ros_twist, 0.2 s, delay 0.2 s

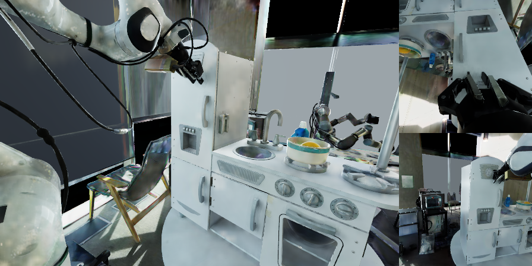R 557 4 725, 77 -17 -61, 25 97 6, 40. Camera -84 -362 699, 85 46 -24, 48 -87 3

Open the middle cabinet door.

twist: {linear: {x: -0.039, y: -0.069, z: -0.117}, angular: {x: 0.01, y: 0.29, z: -0.04}}
gripper: {position: 0.040}
